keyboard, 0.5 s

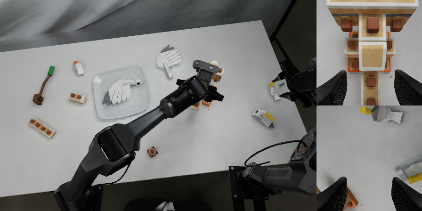R 390 668 349, -16 93 32, 42 36 -83, 51. L 121 695 362, 23 86 45, 90 -1 -44, 52. Camera 840, -5 92 40, 100 6 0

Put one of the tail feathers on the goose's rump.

R> d11 f18 s16 k3 e17 j11 L> r1 s1 x1
